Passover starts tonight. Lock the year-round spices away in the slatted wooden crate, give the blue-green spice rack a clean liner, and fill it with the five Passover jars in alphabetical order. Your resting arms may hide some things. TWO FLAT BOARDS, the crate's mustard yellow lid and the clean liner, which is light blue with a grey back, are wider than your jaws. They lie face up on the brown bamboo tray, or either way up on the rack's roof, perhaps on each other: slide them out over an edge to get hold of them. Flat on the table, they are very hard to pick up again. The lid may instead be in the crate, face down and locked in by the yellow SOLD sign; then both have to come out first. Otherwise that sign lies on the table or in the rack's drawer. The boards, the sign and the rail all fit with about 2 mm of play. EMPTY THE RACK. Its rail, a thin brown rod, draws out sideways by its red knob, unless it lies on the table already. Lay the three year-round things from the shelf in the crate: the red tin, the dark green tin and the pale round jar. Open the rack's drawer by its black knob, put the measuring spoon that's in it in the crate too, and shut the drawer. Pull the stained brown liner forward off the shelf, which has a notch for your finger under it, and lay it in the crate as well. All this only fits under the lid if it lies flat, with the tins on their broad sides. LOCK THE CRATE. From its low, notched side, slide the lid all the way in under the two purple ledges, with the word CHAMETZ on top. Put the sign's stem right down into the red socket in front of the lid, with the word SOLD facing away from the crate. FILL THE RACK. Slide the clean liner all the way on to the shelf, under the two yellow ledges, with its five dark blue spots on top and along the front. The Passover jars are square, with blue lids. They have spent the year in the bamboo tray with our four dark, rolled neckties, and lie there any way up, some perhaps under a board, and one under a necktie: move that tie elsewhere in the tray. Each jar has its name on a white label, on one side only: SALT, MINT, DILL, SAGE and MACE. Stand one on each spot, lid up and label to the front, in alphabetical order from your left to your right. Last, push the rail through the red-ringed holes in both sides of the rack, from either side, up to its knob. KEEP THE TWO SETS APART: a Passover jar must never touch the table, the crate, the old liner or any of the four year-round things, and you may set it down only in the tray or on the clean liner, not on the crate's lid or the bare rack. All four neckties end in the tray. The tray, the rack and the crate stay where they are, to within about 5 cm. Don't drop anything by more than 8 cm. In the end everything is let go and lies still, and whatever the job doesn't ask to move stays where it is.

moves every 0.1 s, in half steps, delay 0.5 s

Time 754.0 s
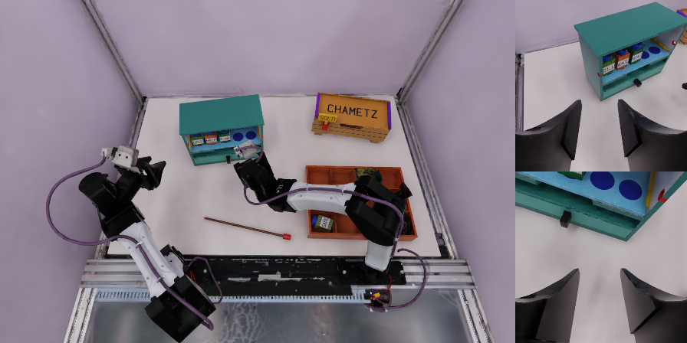C560 R493709372467545583588482544052 L423674360533509594594499467045

R583510439469478468500
R573510446474480471500
R580510440473478470500
R585512436469476468500
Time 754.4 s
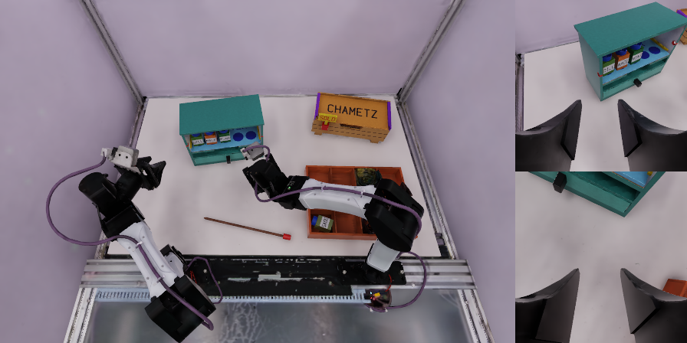C560 R501710366467559573583481553052 L423674360533509594594499467045

R577510443474480473500
R583510439471478469500
R589510433469474468500
R578510441472478472500
